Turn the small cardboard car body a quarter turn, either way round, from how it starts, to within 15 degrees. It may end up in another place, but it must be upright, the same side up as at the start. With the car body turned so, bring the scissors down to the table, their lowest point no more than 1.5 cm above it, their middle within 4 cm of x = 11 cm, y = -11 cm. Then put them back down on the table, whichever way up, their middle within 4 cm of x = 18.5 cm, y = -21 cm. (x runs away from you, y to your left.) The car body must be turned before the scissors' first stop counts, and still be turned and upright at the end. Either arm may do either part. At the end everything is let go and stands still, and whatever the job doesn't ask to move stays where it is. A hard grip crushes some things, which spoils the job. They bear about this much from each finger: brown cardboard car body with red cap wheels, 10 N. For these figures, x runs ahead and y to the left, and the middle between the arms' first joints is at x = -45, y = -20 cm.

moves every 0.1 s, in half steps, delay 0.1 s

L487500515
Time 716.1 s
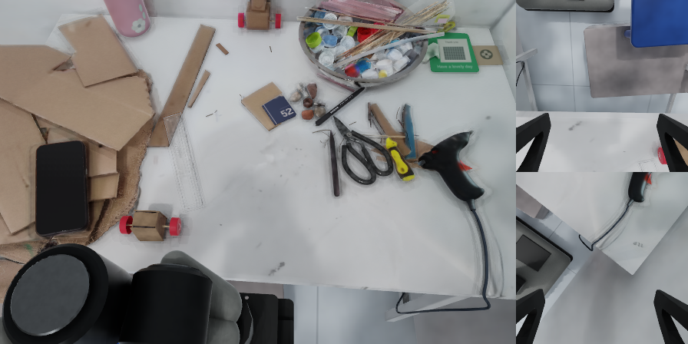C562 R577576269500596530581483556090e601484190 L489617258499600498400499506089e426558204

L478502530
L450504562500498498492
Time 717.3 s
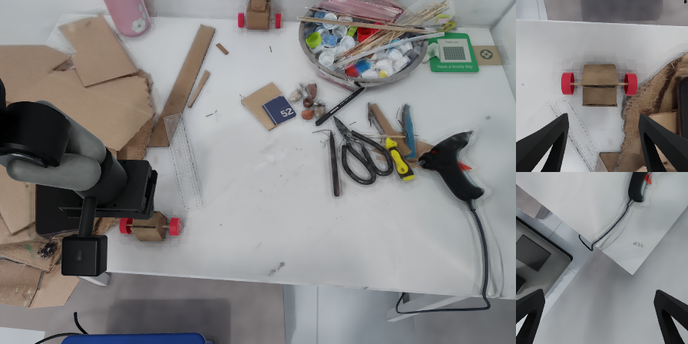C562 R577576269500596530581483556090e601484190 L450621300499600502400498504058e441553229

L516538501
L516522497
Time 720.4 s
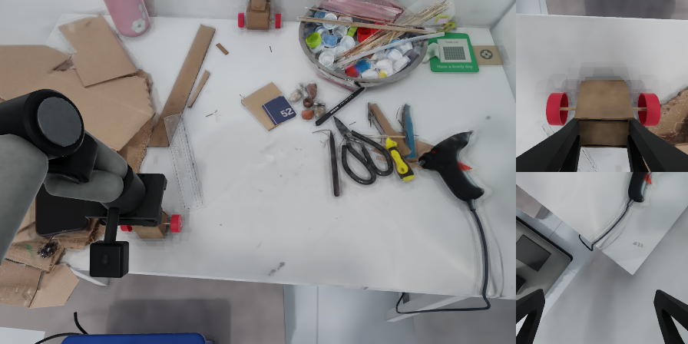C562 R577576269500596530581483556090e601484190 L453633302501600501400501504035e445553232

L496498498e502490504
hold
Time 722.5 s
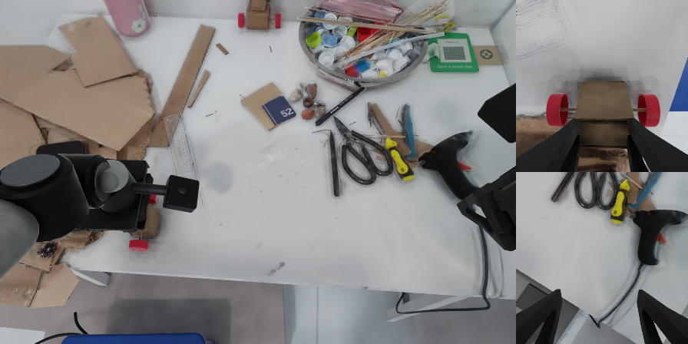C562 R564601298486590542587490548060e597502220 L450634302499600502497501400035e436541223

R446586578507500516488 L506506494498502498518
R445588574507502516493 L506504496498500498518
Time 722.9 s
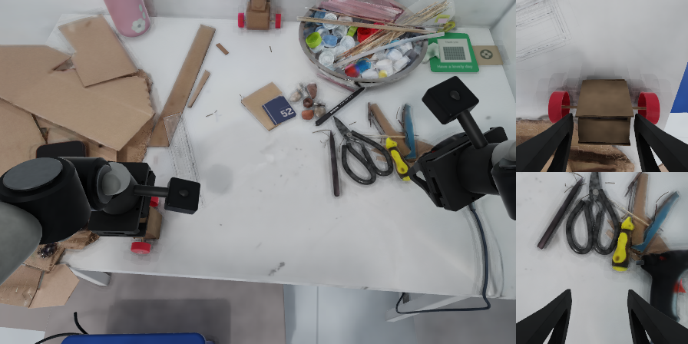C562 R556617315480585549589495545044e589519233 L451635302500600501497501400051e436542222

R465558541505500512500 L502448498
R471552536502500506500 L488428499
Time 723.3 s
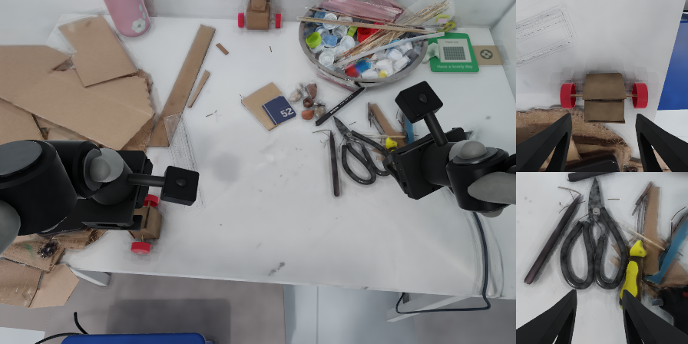C562 R551627324476581553590498544037e583531238 L451625302501600501496501400056e435536220

R479544510 L459450485500498502512
R486532503 L473466490500500500505
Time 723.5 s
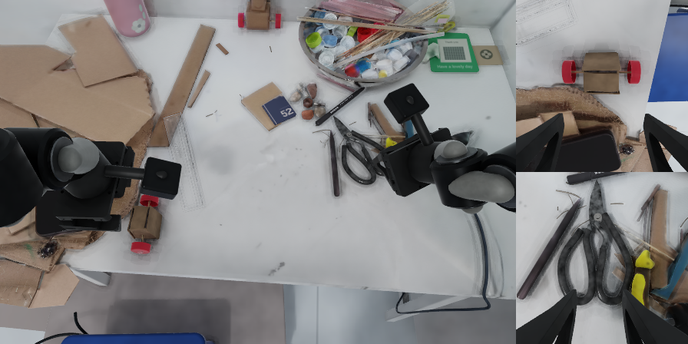C562 R550632327476581553590498544037e580536239 L446619301500600502497502400067e433532218

R490516499 L493486492
R494504498 L502494496
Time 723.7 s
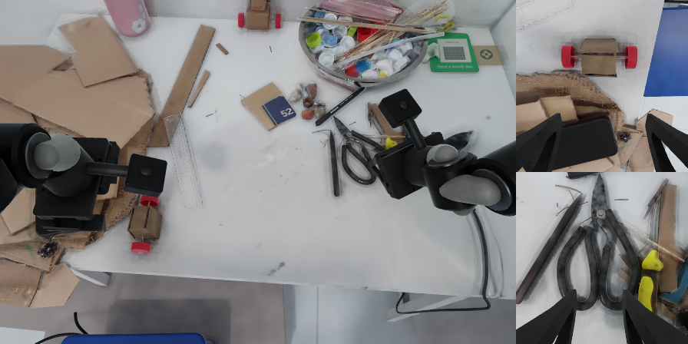C562 R549634327475581553590499544037e578538239 L444616300499600502497502400070e432530216

R494502498 L504496496
R496502498 L504498498
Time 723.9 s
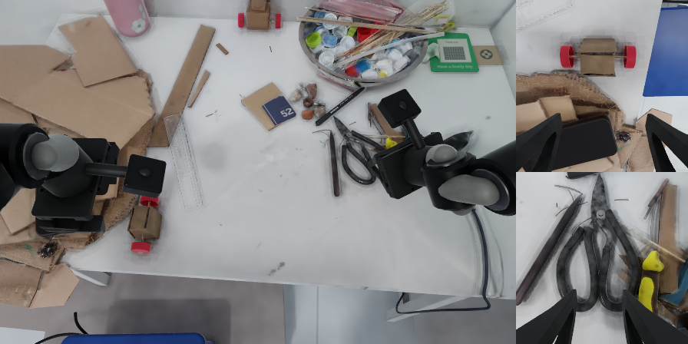C562 R549635327475581553590499544037e578539239 L444616300499600502496502400070e432530216

R494502498 L502496498
R496502498 L502498498
R498502498
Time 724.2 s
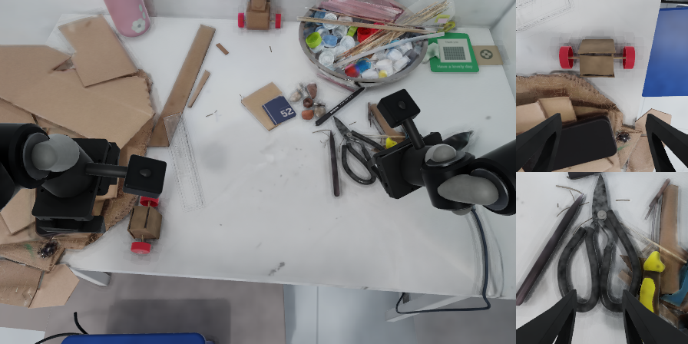C562 R548635327475581553590499544037e578539239 L444616300500600501496501400070e432530216

hold
hold
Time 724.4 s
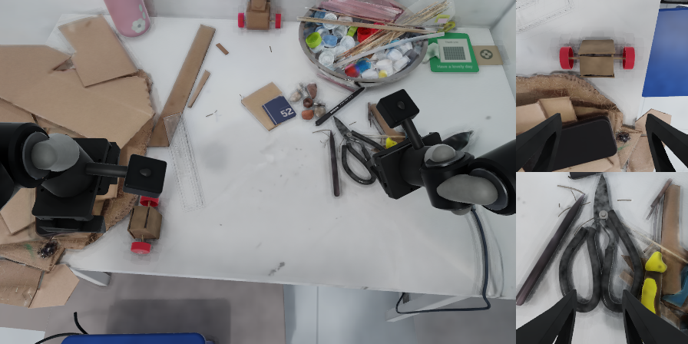C562 R548635327475581552590499544037e577539239 L444616300500600501496501400070e432530216

R498510504
R497520510500498500500
R493526511
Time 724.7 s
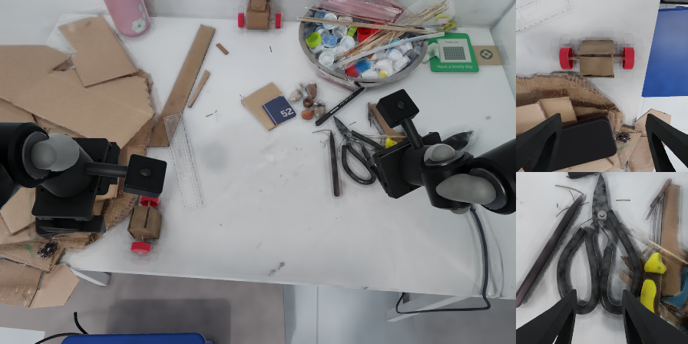C562 R548636328475581552590499545037e576540239 L444616300500600501496501400070e432530216

R488526507
R488524505
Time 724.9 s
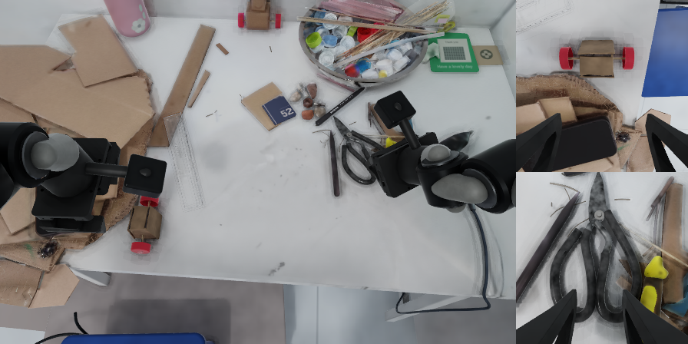C562 R548638329475581552589499545037e574543240 L444616300500600501496501400070e432530216

R490522505
R492520505
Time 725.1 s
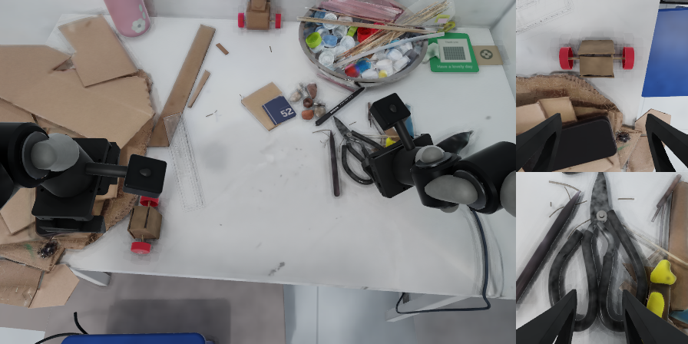C562 R547640330475581552589499545037e572545240 L444616300500600501496501400070e432530216

R492516505
R492510503498498500492
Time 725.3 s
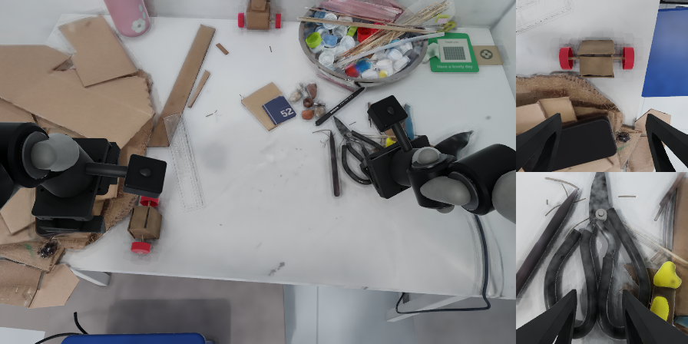C562 R547642331475582552589499545037e569547240 L444616300500600501496501400070e432530216

R496504498498498500492
R496498500500500500485
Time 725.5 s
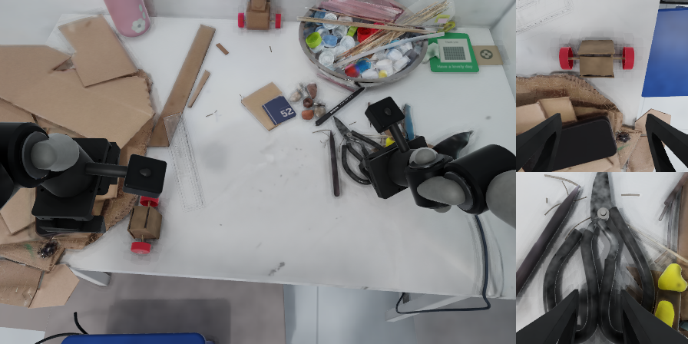C562 R547643331474582551589499546031e568548240 L444616300500600501496501400070e432530216

R500498502502500500485
R502498502502500500486
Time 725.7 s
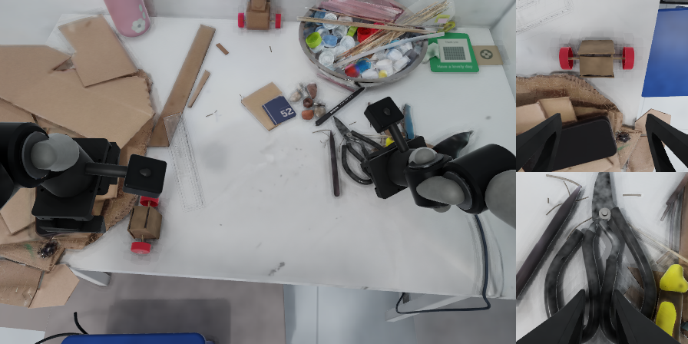C562 R547643331474582551589499546022e568548240 L444616300500600501496501400070e432530216

R502498502502500500488
R498498500502500500492
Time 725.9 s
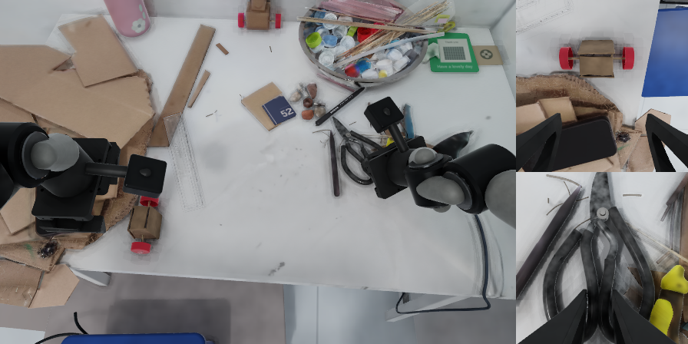C562 R546643331474582551589499546020e568548240 L444616300500600501496501400070e432530216

R500498502502500500492
R502490502500500500492
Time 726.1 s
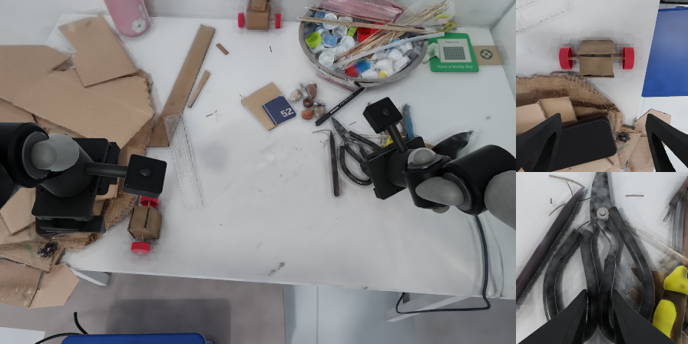C562 R546643331474582551589499546020e568548240 L444616300500600501496501400070e432530216

R502480502
R506464496
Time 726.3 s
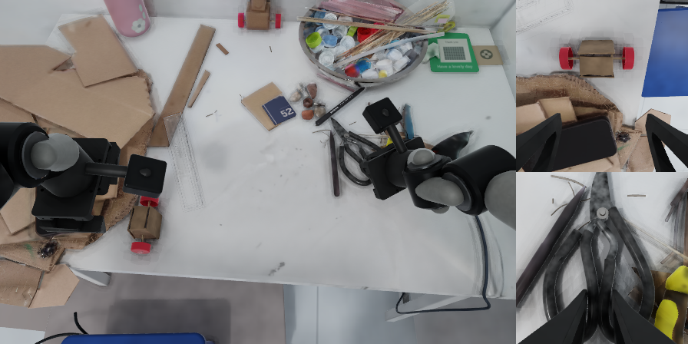C562 R545643330473582551589500546020e569547240 L444616300500600501496501400070e432530216

R516452493
R520464499
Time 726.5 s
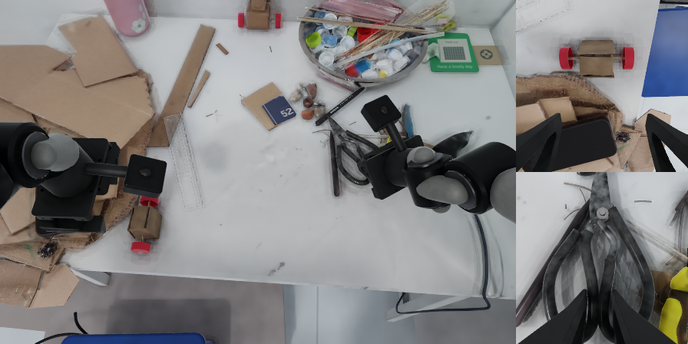C562 R544639329472582550588501547020e571544240 L444616300500600501496501400070e432530216

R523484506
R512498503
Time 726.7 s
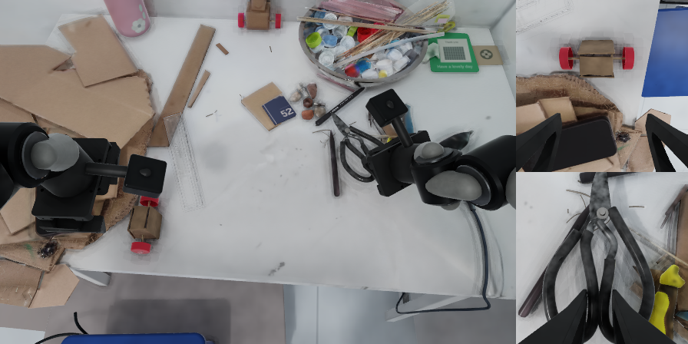C562 R545636329472581551588501547015e574541240 L444616300500600501496501400070e432530216

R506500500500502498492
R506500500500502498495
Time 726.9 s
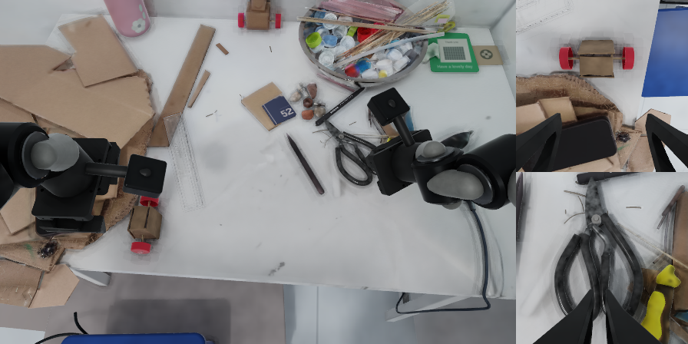C562 R545636329473581551588500547006e574541240 L444616300500600501496501400070e432530216

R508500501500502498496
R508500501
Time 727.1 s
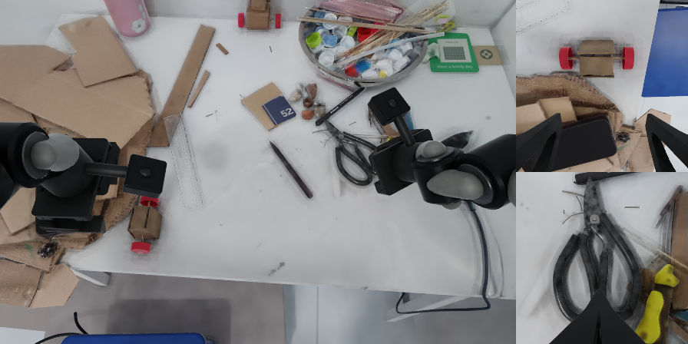C562 R546636329473581551589500546000e574541240 L444616300500600501496501400070e432530216

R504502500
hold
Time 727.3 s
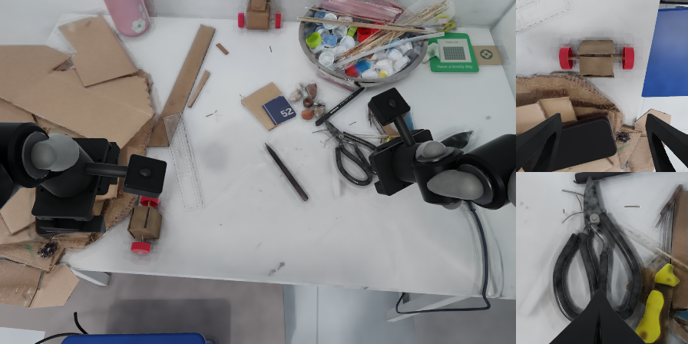C562 R546636329473582551589500546000e574541240 L444616300500600501496501400070e432530216

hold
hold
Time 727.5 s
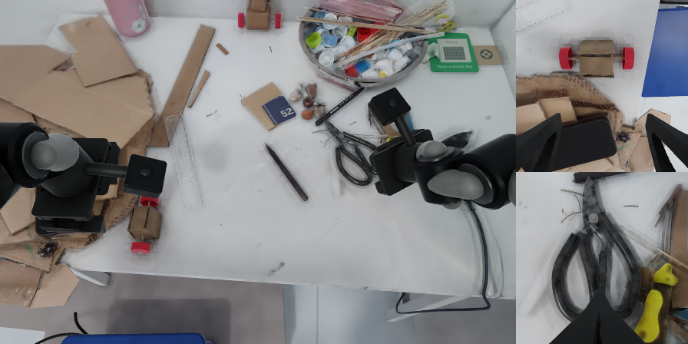C562 R546636329473582551589500546000e574541240 L444616300500600501496501400070e432530216

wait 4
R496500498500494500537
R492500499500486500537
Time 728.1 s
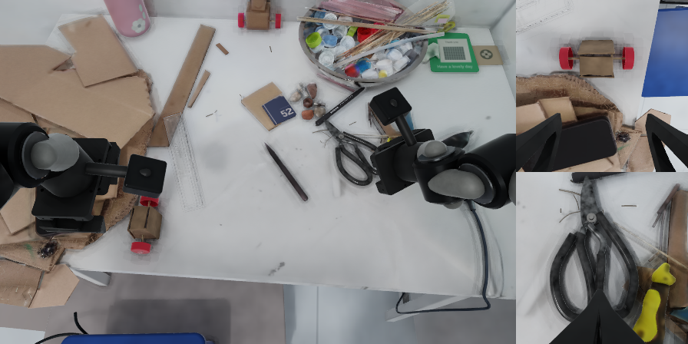C562 R547636329474582551589499546004e574541240 L444616300500600501496501400070e432530216

R488500501500482502528
R486498503500484502508
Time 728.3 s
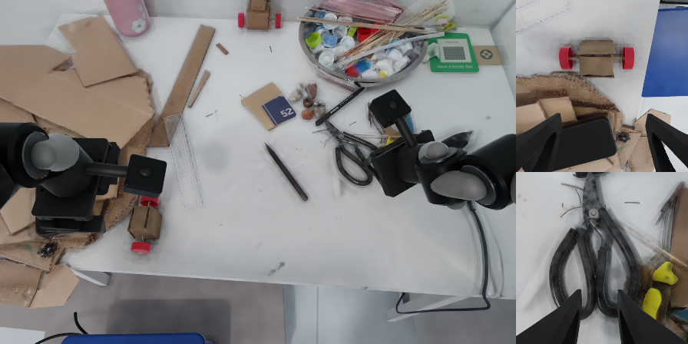C562 R547637329472582550587499550033e574541240 L444616300500600501496501400070e432530216

R480504503500488502500
R480508503502494504500
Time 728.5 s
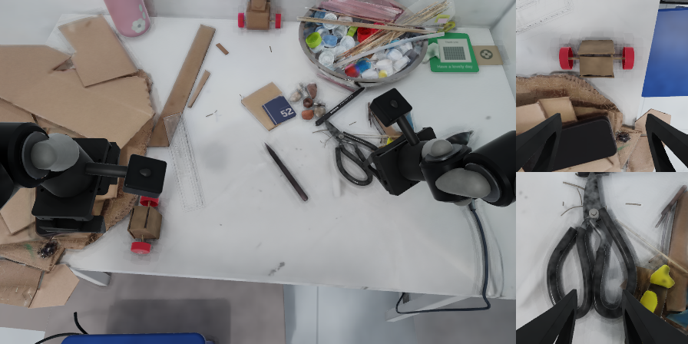C562 R547637330471582549585498553036e573542240 L444616300500600501496501400070e432530216

R482512501
R484514499
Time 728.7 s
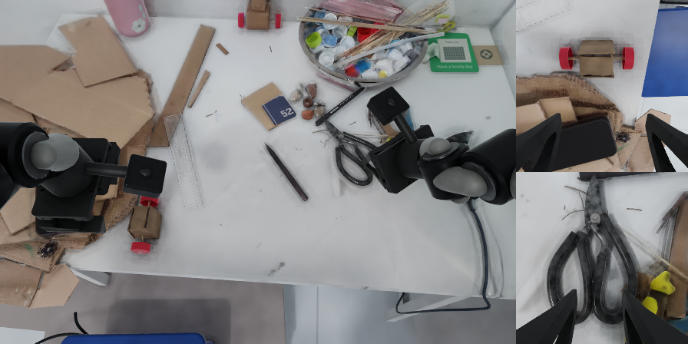C562 R547637330471582549584498554036e572542240 L444616300500600501496501400070e432530216

R484512503
R482510503
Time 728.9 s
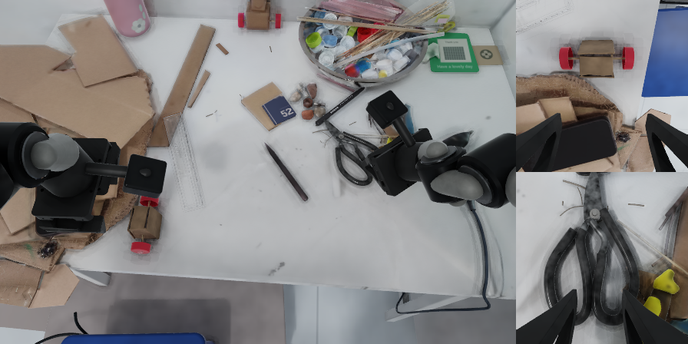C562 R547639330471582549584498554036e571544240 L444616300500600501496501400070e432530216

R482510501
R480512501
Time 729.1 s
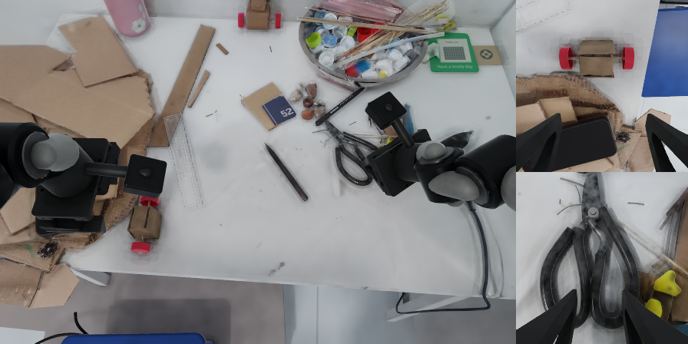C562 R547640330471582549584498554036e570545240 L444616300500600501496501400070e432530216

R482510501
R482508499
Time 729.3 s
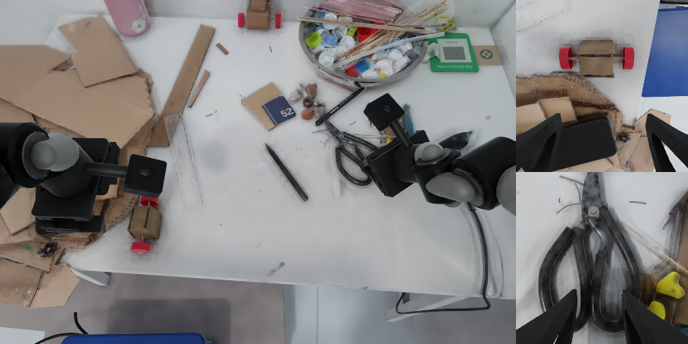C562 R547641331471582549584498554036e569546240 L444616300500600501496501400070e432530216

R484506499
R486504501
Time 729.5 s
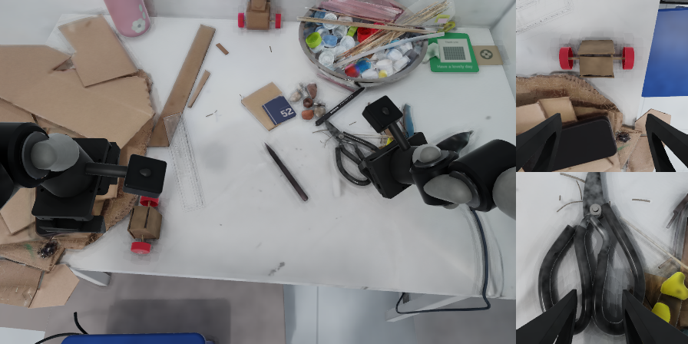C562 R546642330471582549584498554036e568547240 L444616300500600501496501400070e432530216

R486502501
R486504499
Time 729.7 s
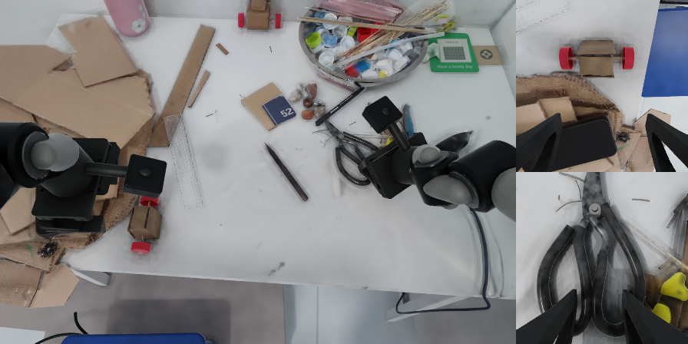C562 R546642331471582549584498554036e568547240 L444616300500600501496501400070e432530216

R486504499
R486506499
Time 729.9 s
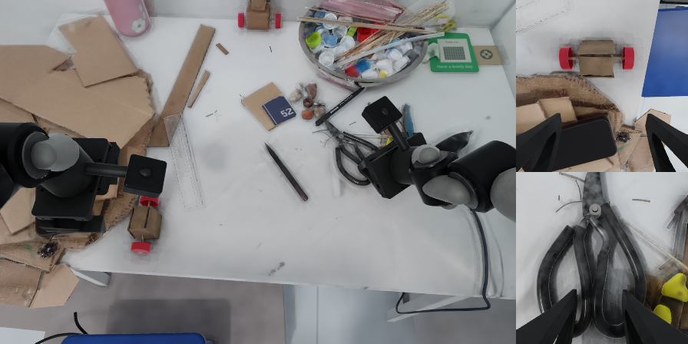C562 R546643331471582549584498554036e568548240 L444616300500600501496501400070e432530216

R486506497
R488508497
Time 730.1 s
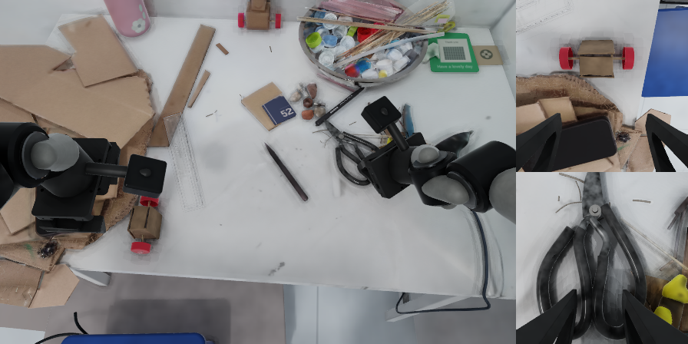C562 R546643331471582549584498554036e567548240 L444616300500600501496501400070e432530216

R488508497
R488510497
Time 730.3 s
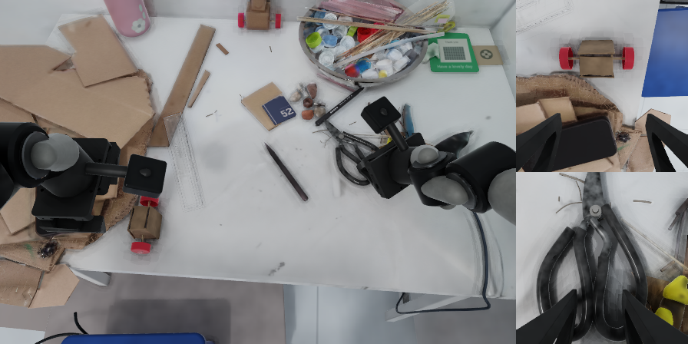C562 R546643331471582549584498554036e567548240 L444616300500600501496501400070e432530216

R500500500500500500500
R500500500
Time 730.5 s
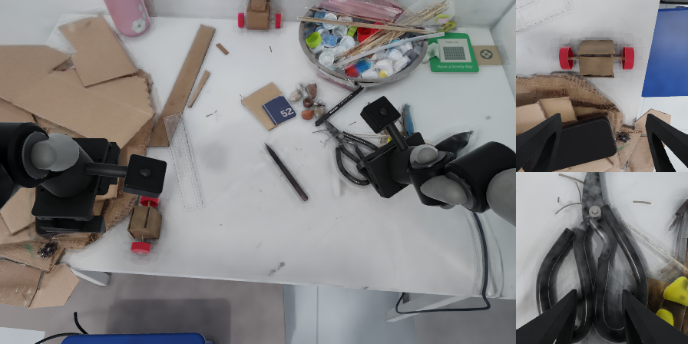C562 R546643331471582549584498554036e567549240 L444616300500600501496501400070e432530216

hold
R496500500
R496500500500500502492
R498500500500500500492
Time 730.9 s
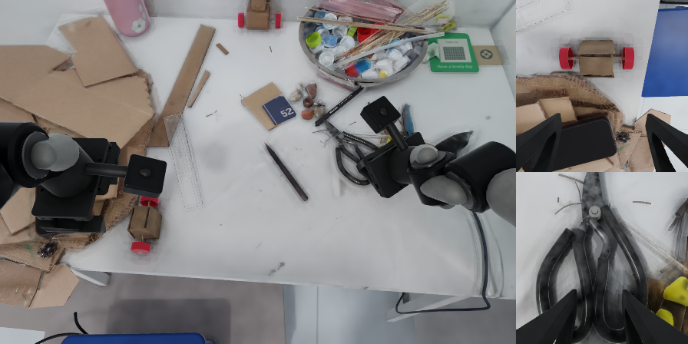C562 R546643331471582549584498554035e566549240 L444616300500600501496501400070e432530216

R496500500500500500485
R498500500500500500485
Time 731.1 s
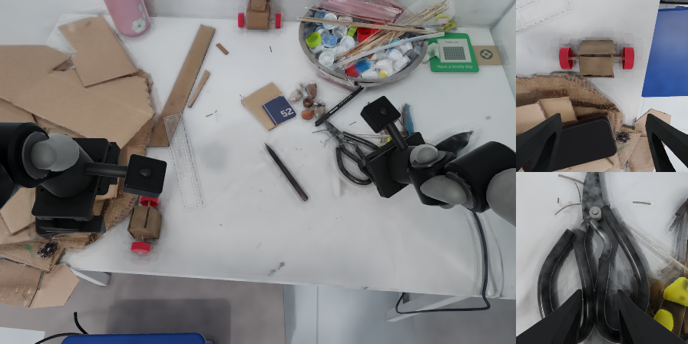C562 R546643331471582549584498554026e566549240 L444616300500600501496501400070e432530216

R498500500500500502486
R498500498500500502488
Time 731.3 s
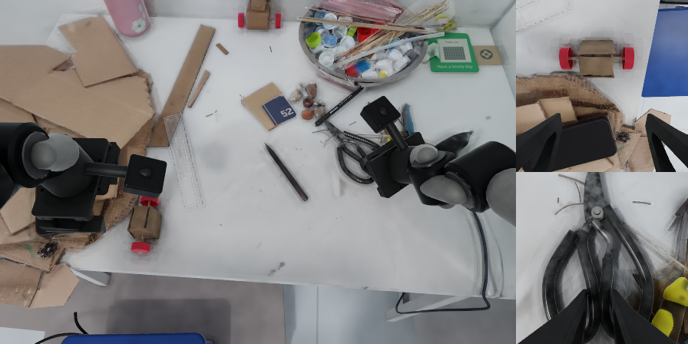C562 R546643331471582549584498554020e566549240 L444616300500600501496501400070e432530216

R498500498500500500492
R498500500500498500492
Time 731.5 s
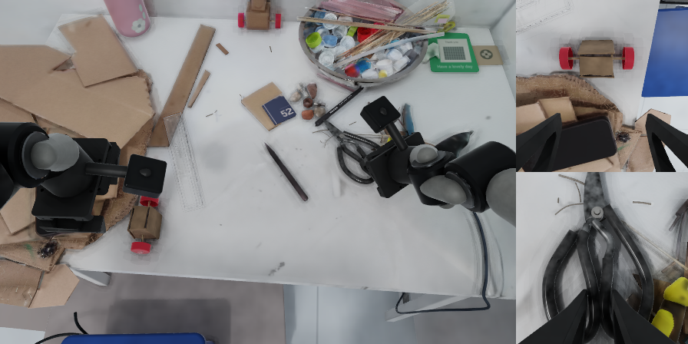C562 R546643331471582549584498554020e566549240 L444616300500600501496501400070e432530216

R498500500500498500492
hold
